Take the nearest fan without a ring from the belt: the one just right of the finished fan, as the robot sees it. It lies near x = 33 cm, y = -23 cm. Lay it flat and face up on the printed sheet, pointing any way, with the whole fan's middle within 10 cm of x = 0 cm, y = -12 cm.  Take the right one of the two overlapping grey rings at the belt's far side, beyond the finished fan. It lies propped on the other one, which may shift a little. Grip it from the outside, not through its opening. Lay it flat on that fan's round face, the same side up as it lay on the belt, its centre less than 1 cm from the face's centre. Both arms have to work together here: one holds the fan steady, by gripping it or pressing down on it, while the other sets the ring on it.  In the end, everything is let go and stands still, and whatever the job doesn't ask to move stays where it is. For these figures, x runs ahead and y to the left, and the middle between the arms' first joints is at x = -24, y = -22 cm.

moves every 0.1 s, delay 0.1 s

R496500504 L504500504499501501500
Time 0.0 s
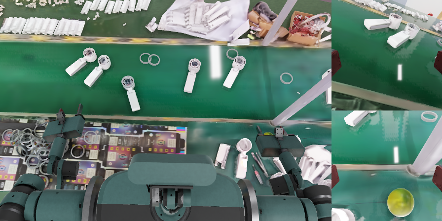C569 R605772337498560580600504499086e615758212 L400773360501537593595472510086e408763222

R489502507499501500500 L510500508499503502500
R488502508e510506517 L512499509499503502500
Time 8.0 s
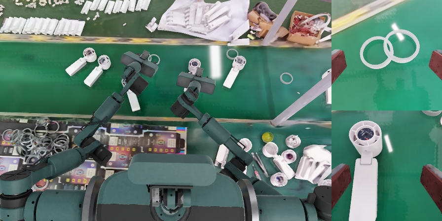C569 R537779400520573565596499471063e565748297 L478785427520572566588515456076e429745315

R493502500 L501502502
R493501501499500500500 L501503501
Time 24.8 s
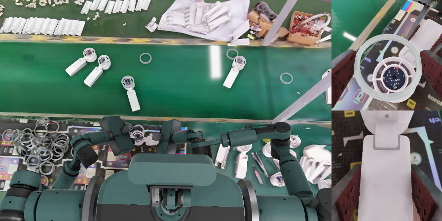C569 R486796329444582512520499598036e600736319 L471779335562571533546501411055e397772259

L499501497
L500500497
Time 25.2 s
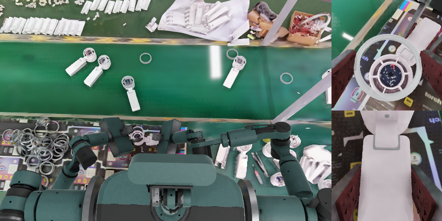C569 R486796329444582512520499598036e600736319 L471779334563570532546500411055e396772258

L499500497499501500490
L499500497
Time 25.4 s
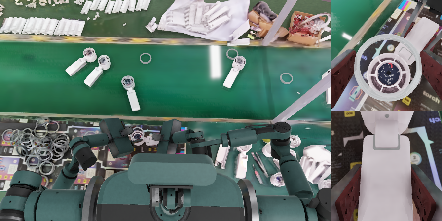C569 R486796329444582512520499598036e600736319 L471780333563571532545500411055e396772257

L500500497
hold
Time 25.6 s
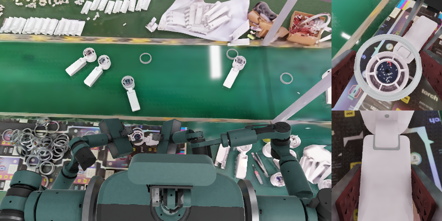C569 R486796329444582512520499598036e600736319 L471779333563571531545499411055e396772257

hold
hold
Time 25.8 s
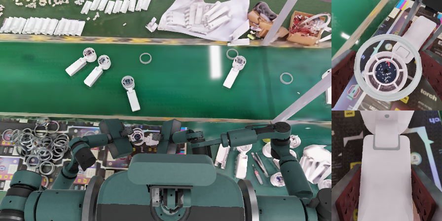C569 R486796329444582512520499598036e600736319 L471779332563571531545499411055e396772257

hold
L499503501
L499505501
L499506500
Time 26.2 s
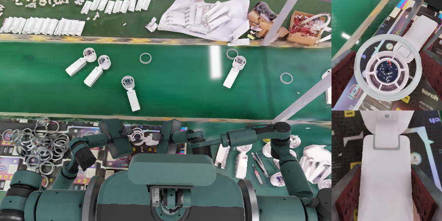C569 R486796329444582512520499598036e600736319 L470780333563571532545500411055e395772257

L500506500
L500505500
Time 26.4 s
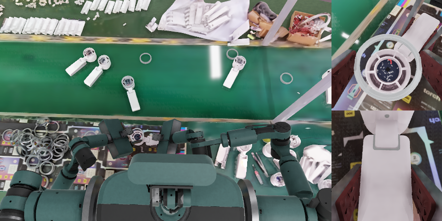C569 R486796329444582512520499598036e600736319 L470781333563571532545500411055e395772256

L499504500
L499504500
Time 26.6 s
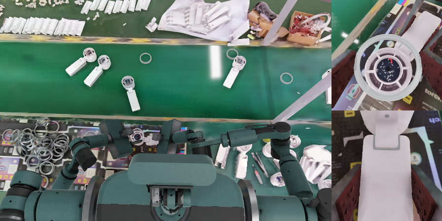C569 R486796329444582512520499598036e600736319 L470782333563571532545500411055e395772256

L500505500
L500503500
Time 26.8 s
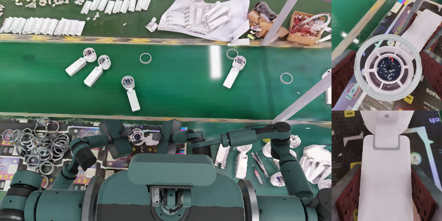C569 R486796329444582512520499598036e600736319 L470783333563571532545500411055e394772255

L500503500
L500504500
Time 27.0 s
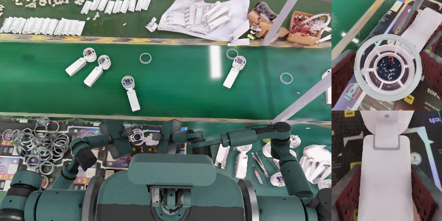C569 R486796329444582512520499598036e600736319 L470784333563571532545500411055e394771255

L500505499
L500505499
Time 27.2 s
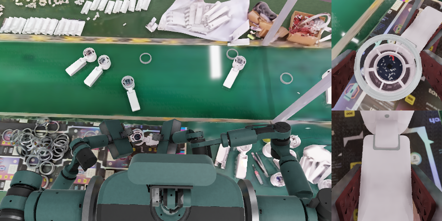C569 R486796329444582512520499598036e600736319 L470785333563571532545500411055e394771254

L500505500
L500504500
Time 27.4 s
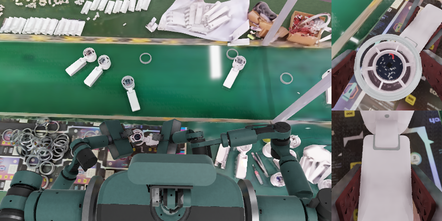C569 R486796329444582512520499598036e600736319 L470786333563571532545500411055e393771254

hold
hold
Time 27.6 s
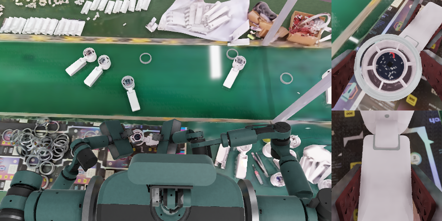C569 R486796329444582512520499598036e600736319 L470786333563571532545500411055e393771253

hold
hold
L500500500500500500520
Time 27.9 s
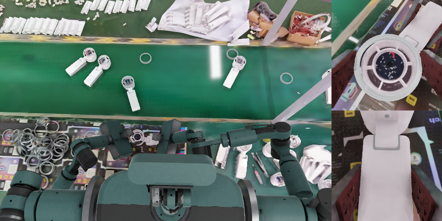C569 R486796329444582512520499598036e600736319 L470786333563571532545500411055e393771253

L500500500500500500520
L500500500500500500510
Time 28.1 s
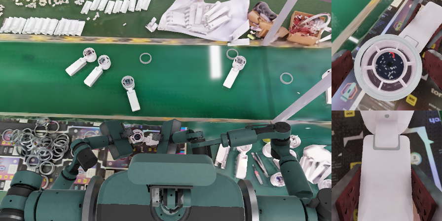C569 R486796329444582512520499598036e600736319 L470786333563571532545500411069e393771253

hold
hold
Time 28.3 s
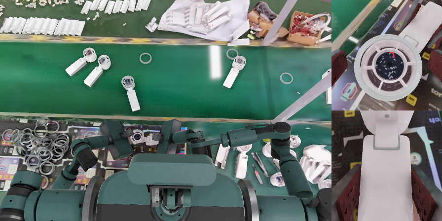C569 R486796329444582512520500598036e600736319 L470786333563571532545500411074e393771253

hold
R500500500500500500523 L498494499
R500500500500499500523 L496490498
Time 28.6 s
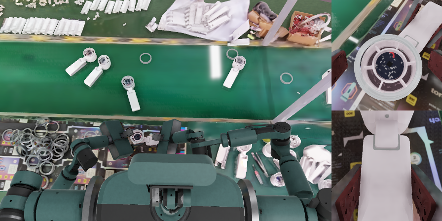C569 R486796329444582512520499598040e600736319 L470786333563571532545500411074e393771253

R500500500500500500514 L497493499
R501498500 L497493499
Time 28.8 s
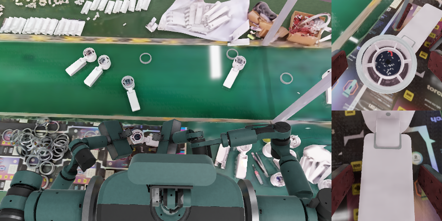C569 R486796329444582512520500598058e600735319 L469785332563571531545499411074e393771254

R502496500 L497491498
R502497500 L497492499
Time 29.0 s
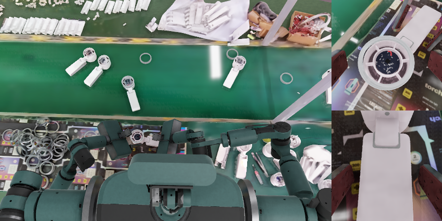C569 R486796328444582512520499598058e601735319 L468783332563571531545499411074e393771254

R503493500 L496491499
R505489499 L495489498
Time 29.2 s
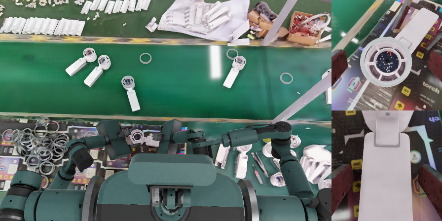C569 R487795328444582512520499598058e601735319 L468781331563571531545499411074e393771255

R506487499 L495487497
R506487499 L495487497
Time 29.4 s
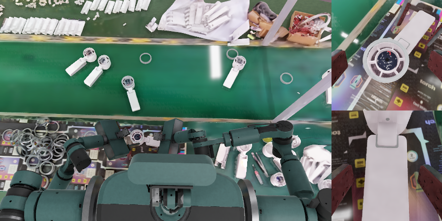C569 R488793328444582512520499598058e602734320 L467779331563571531545499411074e393771256

R506487499 L495487498
R506488499e504503498 L494488498
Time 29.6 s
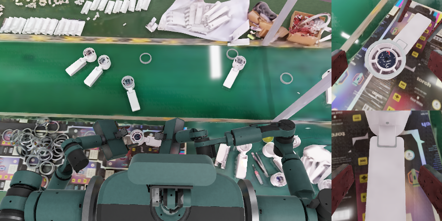C569 R489790328444582512520499598058e603733320 L466776330563571531545499411074e393771257

R503493500e502505497 L497493499
L499498500
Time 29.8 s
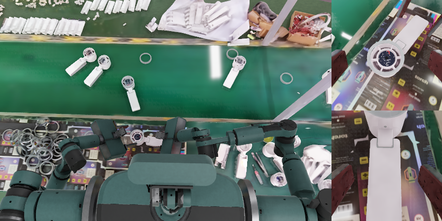C569 R490787328444582512521499598058e604733320 L465774330563571531545499411074e392771258

hold
hold
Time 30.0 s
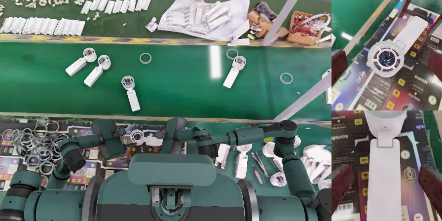C569 R490787328444582512521499598058e604734320 L464773330563571531545499411074e392771259

hold
hold
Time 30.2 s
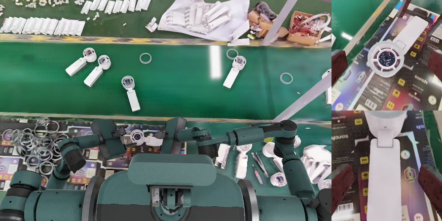C569 R490787328444582512521499598058e604734320 L464773330563571531545499411074e392771259

hold
hold
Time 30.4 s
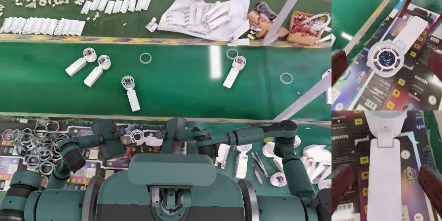C569 R490787328444582512521499598058e604734320 L464773330563571531545499411074e392771259

hold
hold
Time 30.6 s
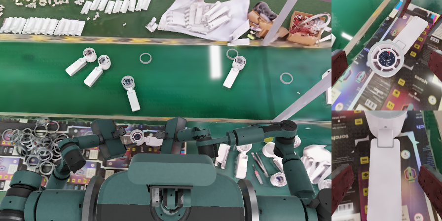C569 R490787328444582512521499598058e604734320 L464773330563571531545499411074e392771259

hold
hold
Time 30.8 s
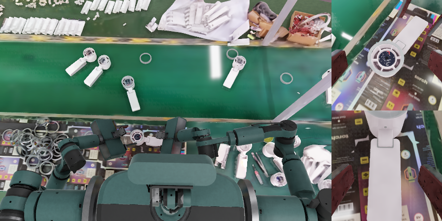C569 R490787328444582512521499598058e604734320 L464773330563571531545499411074e392771259

hold
hold
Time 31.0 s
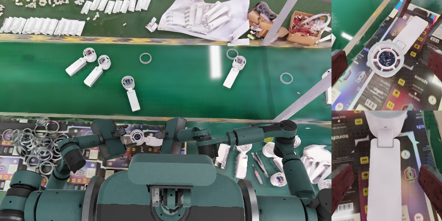C569 R490787328444582512521499598058e604734320 L464773330563571531545499411074e392771259

done
